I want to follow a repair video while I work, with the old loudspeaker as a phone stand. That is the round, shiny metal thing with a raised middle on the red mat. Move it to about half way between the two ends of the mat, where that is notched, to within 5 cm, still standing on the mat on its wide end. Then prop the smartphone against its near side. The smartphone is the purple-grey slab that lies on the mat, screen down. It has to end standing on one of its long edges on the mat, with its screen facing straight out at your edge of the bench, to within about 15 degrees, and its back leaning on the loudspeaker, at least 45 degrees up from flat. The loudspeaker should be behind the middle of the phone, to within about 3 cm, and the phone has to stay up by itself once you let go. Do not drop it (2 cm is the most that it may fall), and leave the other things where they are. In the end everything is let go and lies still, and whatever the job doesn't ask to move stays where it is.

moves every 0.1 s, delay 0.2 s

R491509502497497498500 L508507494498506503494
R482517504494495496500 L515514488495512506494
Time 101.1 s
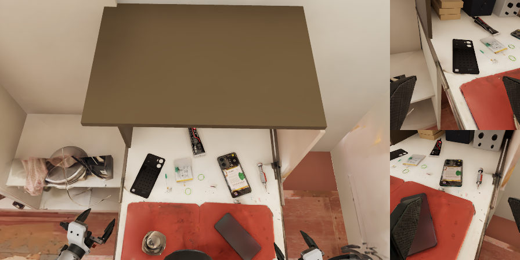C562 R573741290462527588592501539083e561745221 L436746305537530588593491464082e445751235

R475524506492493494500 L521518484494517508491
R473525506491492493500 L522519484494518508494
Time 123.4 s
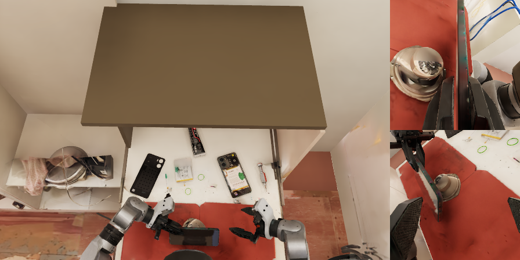C562 R537751304417547530551541576082e577738250 L498763296587540470498442419009e438737271

L498509501
L499509498501500501492
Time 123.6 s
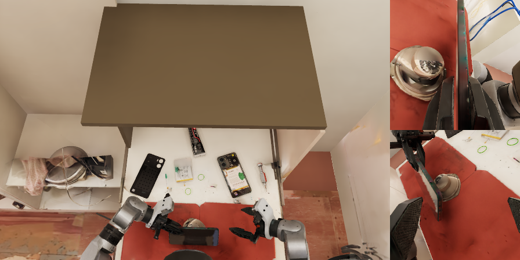C562 R537751304417547530551541576082e577738250 L497763296587539470498442419009e438737271

L499508498
L499509497
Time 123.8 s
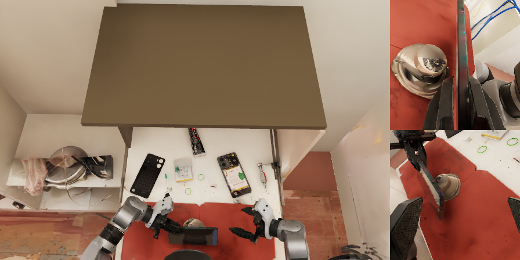C562 R537751304417547530551541576082e577738250 L497764296587539470498442418009e438737270

L500509496
L500509496e497498498
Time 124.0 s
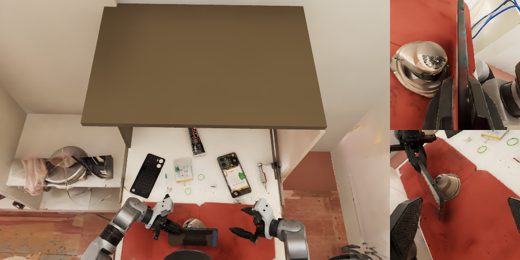C562 R537751304417547530551541576082e577738250 L497765296587540470498442418009e438738270

L500509496e497497499
L501508495
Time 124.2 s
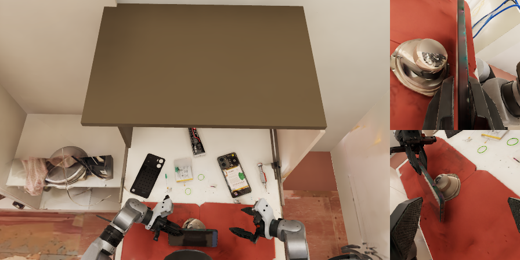C562 R537751304417547530551541576082e577738250 L497766295587540470498442418009e438738269

L501506497
L500507497
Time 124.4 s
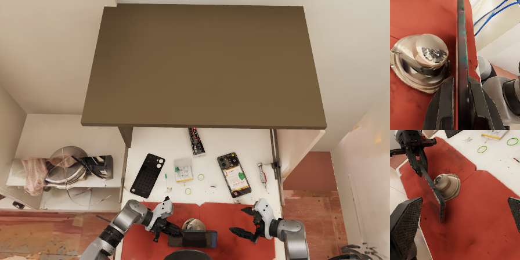C562 R537751304417547530551541576082e577738250 L497768294586541470498443418009e437737269

L500509495
L500500500500500500492
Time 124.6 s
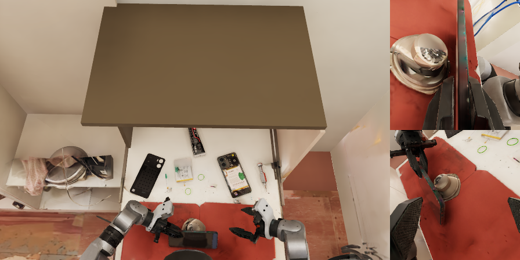C562 R537751304417547530551541576082e577738250 L497768294586540470498443418009e437737269

hold
hold
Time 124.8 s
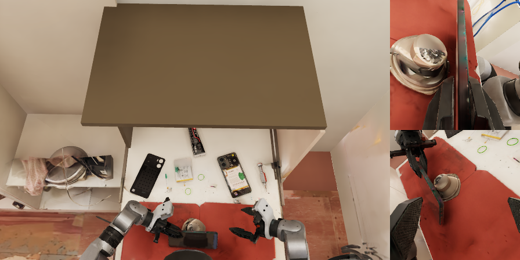C562 R537751304417547530551541576082e577738250 L497768294587540470497444417009e437737269

hold
L500500503
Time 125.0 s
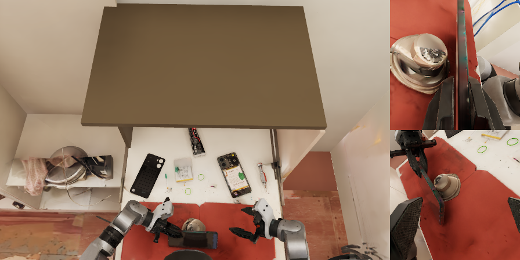C562 R537751304417547530551541576082e577738250 L497768294586540470497443418009e437737269

L500500506
L500500505
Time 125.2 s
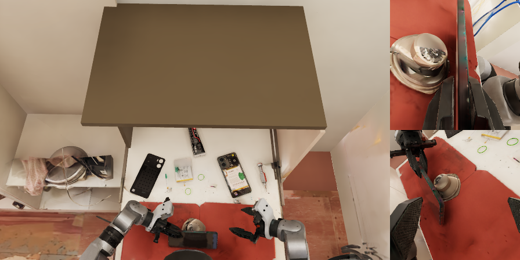C562 R537751304417547530551541576082e577738250 L497768294586540470497443418009e437737269

L500502502
L500502500
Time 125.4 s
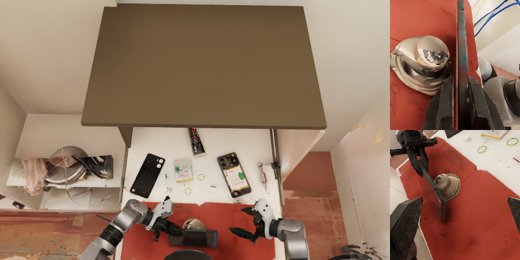C562 R537751304417547530551541576082e577738250 L497767295587540470498443418009e438737270

hold
hold
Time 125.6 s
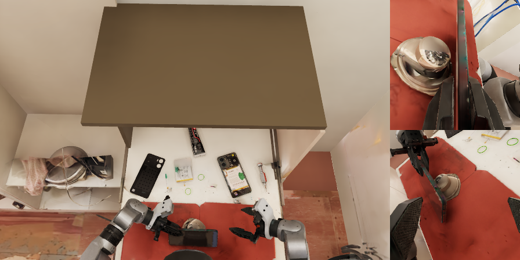C562 R537751304417547530551541576082e577738250 L497768295587539470498443418009e438737270

hold
hold
hold
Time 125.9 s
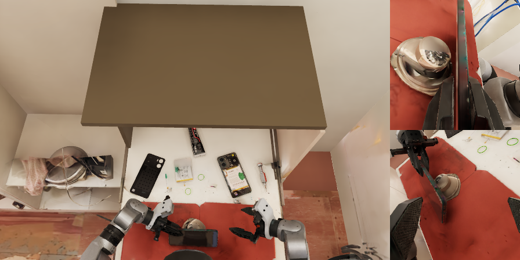C562 R537751304417547530551541576082e577738250 L497768295587540470498443418009e438737270

hold
hold
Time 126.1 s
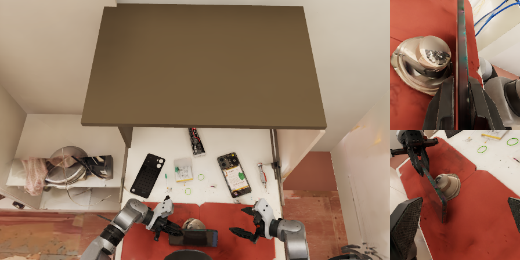C562 R537751304417547530551541576082e577738250 L497768295587540470498443418009e438737270

L500501502
L500501503
L500501503
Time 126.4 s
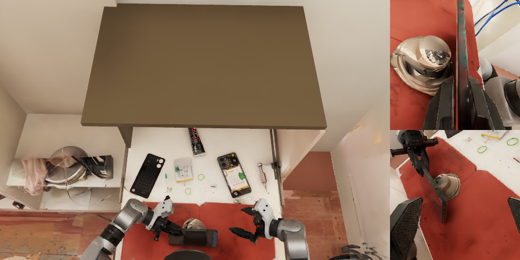C562 R537751304417547530551541576082e577738250 L497768295587540470497443418009e438737270

L499501503
L499502503501500500522
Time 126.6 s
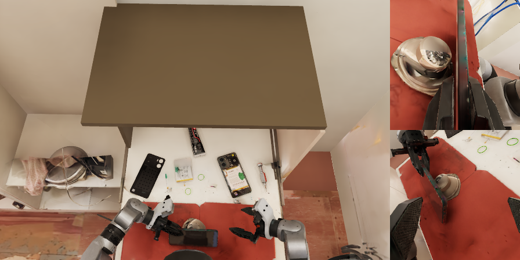C562 R537751304417547530551541576082e577738250 L497768296587539469497443418009e438737271

L499502503501500500522
L499502501501499500517
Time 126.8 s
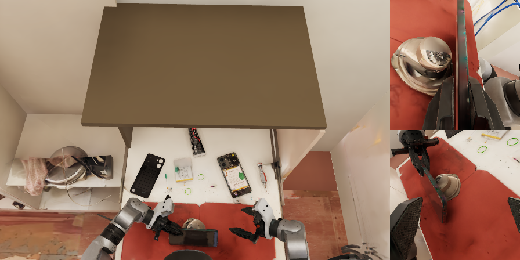C562 R537751304417547530551541576082e577738250 L497768296587539469497443418011e439737271

L499502500
L499502500
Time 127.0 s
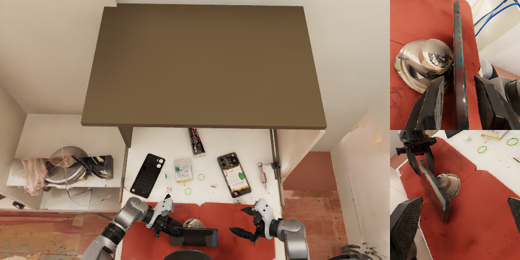C562 R537751304417547530551541576082e577738250 L497768296587539469496444418027e439737271

L498502501
L498501501
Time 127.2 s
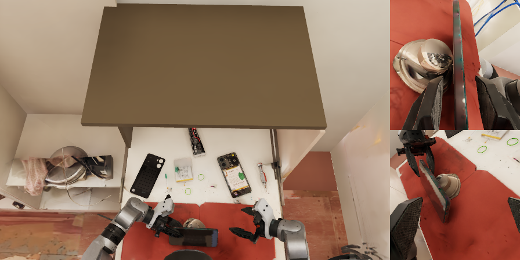C562 R537751304417547530551541576082e577738250 L497768296587539469496444417029e439737271

L491498503501499501500
L484494506502500501500
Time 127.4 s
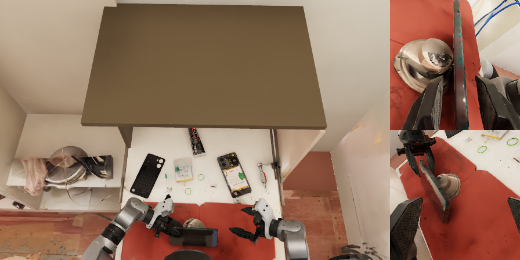C562 R537751304417547530551541576082e577738250 L497768296587539469496444417029e439737271

L478490508503500500500
L476488509505500500500
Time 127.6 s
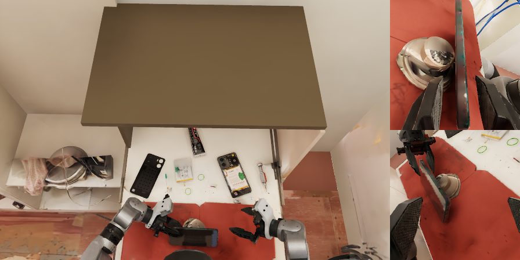C562 R537751304417547530551541576082e577738250 L495768297587540470497444417029e438737271

L483491507504500500500e492487501
L485486507508501499500e490484499
